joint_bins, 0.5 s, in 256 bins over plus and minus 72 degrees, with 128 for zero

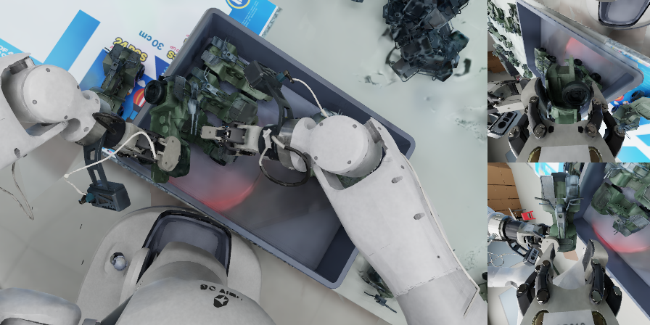R joints 56 -88 -59 -93 118 -5 50, 373 95 280, -9 73 -68, 18 -66 -73, 55. L joints -74 -50 90 -119 87 7 53, 305 177 236, -7 -67 -74, -17 74 -65, 81. Camera 273 104 956, 11 -11 -99, 34 -93 14

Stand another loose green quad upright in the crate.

128 128 128 128 128 128 128 113 133 129 125 127 132 134 124 84
